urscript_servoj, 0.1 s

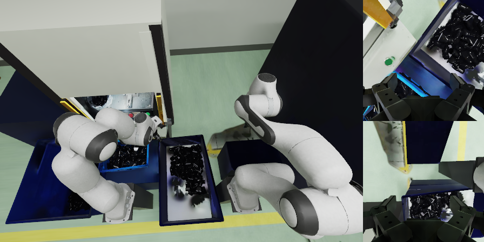R joints -1 -40 1 -155 0 113 46, 324 -387 295, -4 0 -100, -100 2 4, 85. L joints -37 13 2 -153 -23 174 -6, 376 156 39, 10 -11 -99, -78 -63 -1, 85. Camera -121 -18 1128, 49 -1 -87, -7 -100 -2
servoj([-0.0182, -0.6944, 0.0142, -2.6977, 0.0025, 1.9656, 0.8003]) # right
rq_move(0) # right
servoj([-0.6487, 0.2250, 0.0395, -2.6756, -0.4057, 3.0340, -0.0991]) # left
rq_move(0) # left

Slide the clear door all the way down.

servoj([-0.3346, -0.0021, -0.2193, -2.7636, -1.0560, 3.0559, 0.5606]) # left
